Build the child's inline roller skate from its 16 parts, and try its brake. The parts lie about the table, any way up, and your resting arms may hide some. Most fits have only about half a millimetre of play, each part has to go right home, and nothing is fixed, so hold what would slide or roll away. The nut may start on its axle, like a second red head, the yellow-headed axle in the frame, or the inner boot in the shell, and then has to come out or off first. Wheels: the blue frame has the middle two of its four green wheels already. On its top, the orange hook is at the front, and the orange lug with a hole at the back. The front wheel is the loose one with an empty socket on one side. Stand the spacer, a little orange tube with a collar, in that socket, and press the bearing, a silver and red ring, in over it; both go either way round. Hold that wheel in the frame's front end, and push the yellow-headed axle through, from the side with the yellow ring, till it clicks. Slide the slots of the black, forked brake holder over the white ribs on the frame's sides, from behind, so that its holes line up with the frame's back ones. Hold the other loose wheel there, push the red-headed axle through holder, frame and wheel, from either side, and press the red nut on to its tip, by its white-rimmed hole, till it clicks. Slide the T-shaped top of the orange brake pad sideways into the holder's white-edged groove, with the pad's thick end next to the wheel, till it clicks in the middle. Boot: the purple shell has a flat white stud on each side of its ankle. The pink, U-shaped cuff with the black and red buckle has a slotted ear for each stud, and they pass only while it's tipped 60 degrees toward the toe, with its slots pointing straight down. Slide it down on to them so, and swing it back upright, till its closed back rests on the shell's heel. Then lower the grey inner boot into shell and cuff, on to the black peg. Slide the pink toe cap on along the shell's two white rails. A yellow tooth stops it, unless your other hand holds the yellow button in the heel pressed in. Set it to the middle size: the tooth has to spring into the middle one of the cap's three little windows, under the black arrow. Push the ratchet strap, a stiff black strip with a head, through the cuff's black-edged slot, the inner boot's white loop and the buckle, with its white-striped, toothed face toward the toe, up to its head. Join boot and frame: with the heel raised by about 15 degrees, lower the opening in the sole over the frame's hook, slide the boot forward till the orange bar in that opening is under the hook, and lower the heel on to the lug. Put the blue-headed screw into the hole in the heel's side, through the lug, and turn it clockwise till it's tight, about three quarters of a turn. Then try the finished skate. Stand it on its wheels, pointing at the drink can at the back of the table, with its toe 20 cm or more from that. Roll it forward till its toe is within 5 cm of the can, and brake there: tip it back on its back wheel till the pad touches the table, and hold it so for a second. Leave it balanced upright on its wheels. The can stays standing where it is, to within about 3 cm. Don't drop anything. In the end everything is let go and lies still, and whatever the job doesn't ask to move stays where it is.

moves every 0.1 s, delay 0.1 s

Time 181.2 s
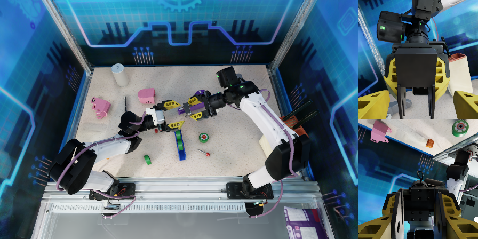C561 R509674355411546491527534410040 L504668350596479519525532409061

L513492508501497501500
L514492508501497501500
L514493507501497500500
L514492507
L512493507
